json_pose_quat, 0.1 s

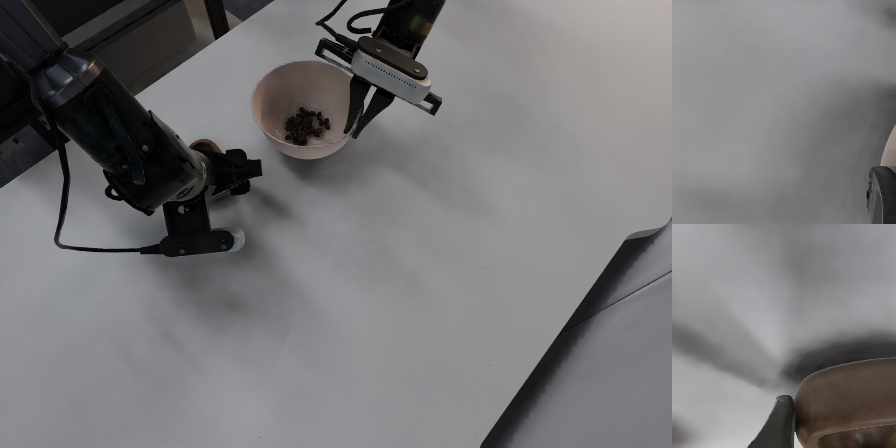R 257 -196 24, -40 33 -86, -66 -76 2, 76. L 370 -21 63, -2 -59 -80, -92 -31 25, 4. Camera 611 -330 545, -30 34 -89, 75 66 0
{"right": {"position": [0.257, -0.196, 0.024], "rotation": [0.085, -0.902, 0.339, 0.253], "gripper": 0.076}, "left": {"position": [0.370, -0.021, 0.063], "rotation": [0.265, 0.792, -0.525, 0.165], "gripper": 0.004}}

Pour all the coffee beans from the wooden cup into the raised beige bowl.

{"right": {"position": [0.258, -0.196, 0.024], "rotation": [0.082, -0.905, 0.336, 0.249], "gripper": 0.042}, "left": {"position": [0.368, -0.020, 0.062], "rotation": [0.266, 0.793, -0.524, 0.161], "gripper": 0.000}}
